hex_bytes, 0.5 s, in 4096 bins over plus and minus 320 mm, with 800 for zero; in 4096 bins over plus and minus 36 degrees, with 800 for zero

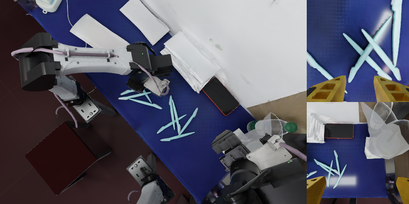R 230 507 -61, 36 88 32, 66 0 -75, 94. L -47 747 188, -4 100 0, -45 -2 -89, 36. Camera 812, 0 99 14, 100 0 0

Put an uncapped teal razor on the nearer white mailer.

80080080080080080000079A7F19557EE8129559CB
